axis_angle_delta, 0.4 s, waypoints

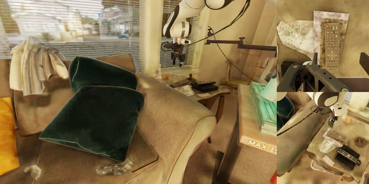R 574 -308 194, -4 -4 -100, 86 -51 -2, 76. Camera 224 786 462, 51 -75 -42, -83 -56 0

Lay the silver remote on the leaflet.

position: 0.2 -0.2 0.1; rotation: -0.21 -0.94 -0.26 0.5; gripper: 7.6
